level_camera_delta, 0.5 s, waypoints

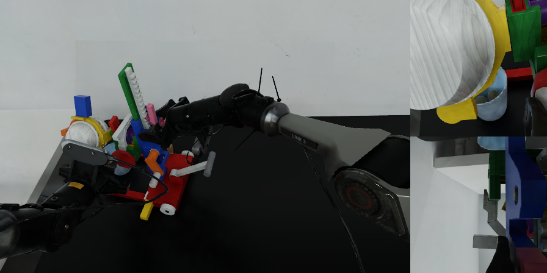R -143 406 412, -88 42 22, -24 0 -97, 56. L -241 466 354, 8 48 87, 95 23 -21, 12. Camera 635, -3 73 68, 100 4 0

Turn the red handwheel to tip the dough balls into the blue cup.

R498524498497501496459 L497507504502505503493
